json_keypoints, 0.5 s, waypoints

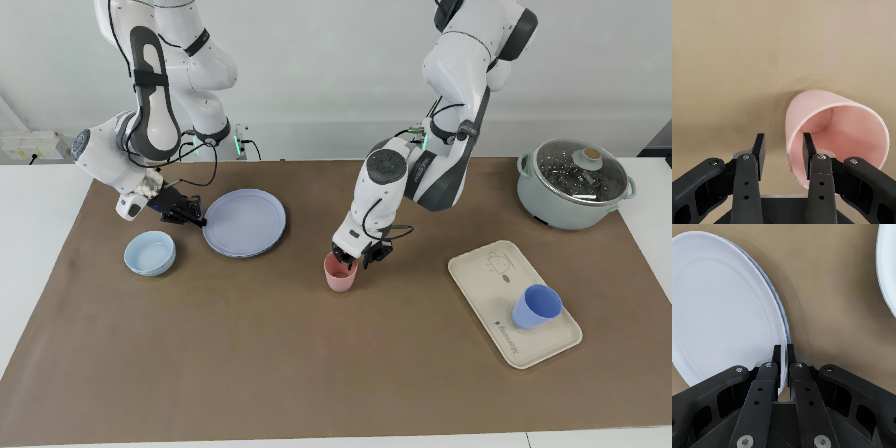R 418 -365 37, -4 47 -88, 6 -88 -47, 8. L 584 49 83, 0 -9 -100, 7 -99 9, 36. Camera 1024 -25 892, -57 3 -82, 3 100 1
{"right": {"points": [422.5, -421.3, 143.0, 417.1, -352.9, 43.5, 418.9, -377.6, 30.4]}, "left": {"points": [583.4, 59.4, 202.4, 585.7, 21.4, 85.2, 581.9, 76.8, 80.4]}}

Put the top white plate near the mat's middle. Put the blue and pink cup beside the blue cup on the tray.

{"right": {"points": [420.0, -422.2, 141.9, 414.7, -353.8, 42.5, 416.4, -378.4, 29.4]}, "left": {"points": [585.0, 56.9, 204.6, 587.5, 18.7, 87.4, 583.4, 74.5, 82.6]}}
